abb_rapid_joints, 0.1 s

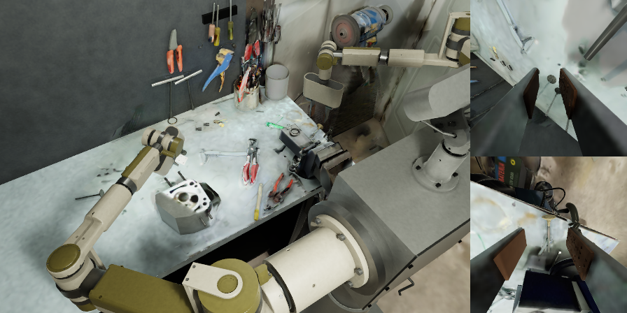R joints -13 61 -70 -97 -85 -70, 565 -341 85, -8 -3 -100, -93 -36 9, 52. L joints 15 51 -89 -73 54 94, 623 247 119, 35 -29 -89, -47 77 -43, 25. Camera -121 442 1069, 54 -31 -78, -50 -86 0
T_ROB_R: MoveAbsJ [-13.1,60.6,-70.3,-96.9,-85.1,-69.8], vmax, fine, tool0;
T_ROB_R: g_MoveTo 52.3;
T_ROB_L: MoveAbsJ [14.8,50.5,-88.9,-72.7,53.9,94.2], vmax, fine, tool0;
T_ROB_L: g_MoveTo 25.5;

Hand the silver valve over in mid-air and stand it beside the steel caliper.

T_ROB_R: MoveAbsJ [-14.3,61.4,-69.0,-97.5,-84.7,-69.9], vmax, fine, tool0;
T_ROB_R: g_MoveTo 51.5;
T_ROB_L: MoveAbsJ [11.2,54.1,-86.7,-84.3,56.9,79.5], vmax, fine, tool0;
T_ROB_L: g_MoveTo 30.8;
